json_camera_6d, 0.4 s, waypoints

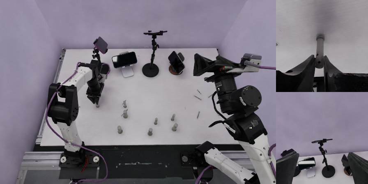R 246 -119 617, -11 -96 26, 93 0 36, 86. L -238 53 1025, 0 52 85, 98 17 -10, 13. Camera 960, 0 -52 -85
{"right": {"position": [0.246, -0.119, 0.617], "rotation": [0.341, -0.283, -0.897, 0.934, -0.005, 0.357], "gripper": 0.086}, "left": {"position": [-0.238, 0.053, 1.025], "rotation": [0.193, -0.838, 0.511, 0.981, 0.166, -0.099], "gripper": 0.013}}

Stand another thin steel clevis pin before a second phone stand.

{"right": {"position": [0.246, -0.119, 0.617], "rotation": [0.342, -0.282, -0.896, 0.934, -0.006, 0.358], "gripper": 0.087}, "left": {"position": [-0.242, 0.049, 1.034], "rotation": [0.124, -0.849, 0.513, 0.992, 0.104, -0.066], "gripper": 0.000}}
